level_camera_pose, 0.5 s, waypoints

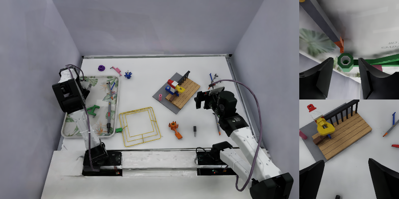R 284 757 455, -24 38 89, 97 0 26, 82. L -456 934 498, -12 97 -19, 96 6 -28, 47. Camera 959, 0 87 50, 100 0 0
R571689364476538589597500526082 L386733375488597481596506472047

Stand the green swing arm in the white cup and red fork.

R571689364476538589597500526083 L386734374488597480596506472005
